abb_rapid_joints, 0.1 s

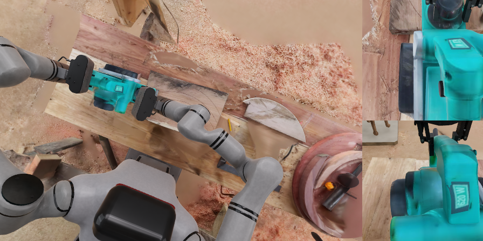R joints 69 102 -140 -76 -92 -44 149, 282 153 138, -4 66 -75, 100 4 -1, 41. L joints -24 -59 98 103 94 98 -130, 267 326 186, 1 -9 -100, -99 -11 0, 34. Camera 322 -4 920, -8 -4 -100, 39 -92 0
T_ROB_R: MoveAbsJ [69.3,102.4,-139.6,-76.3,-92.1,-43.9,149.4], vmax, fine, tool0;
T_ROB_R: g_MoveTo 41.3;
T_ROB_L: MoveAbsJ [-23.9,-59.1,97.8,102.7,94.5,98.3,-129.7], vmax, fine, tool0;
T_ROB_L: g_MoveTo 34.2;

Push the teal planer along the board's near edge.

T_ROB_R: MoveAbsJ [68.9,102.9,-139.6,-75.4,-92.0,-43.6,148.3], vmax, fine, tool0;
T_ROB_R: g_MoveTo 0.0;
T_ROB_L: MoveAbsJ [-23.6,-59.2,98.0,102.7,95.1,97.8,-129.8], vmax, fine, tool0;
T_ROB_L: g_MoveTo 0.0;
